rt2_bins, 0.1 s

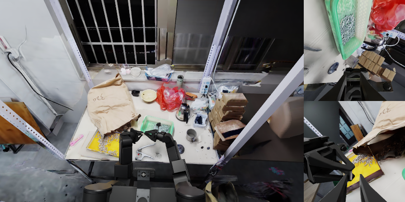R 499 37 176, 22 98 -1, 78 -18 -60, 19. L 494 72 177, 56 -65 -52, 60 -12 79, 20. Camera -109 -54 1225, 67 4 -74, 5 -100 -2

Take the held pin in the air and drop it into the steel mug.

0 128 128 128 128 128 128 203 129 129 128 129 128 129 211
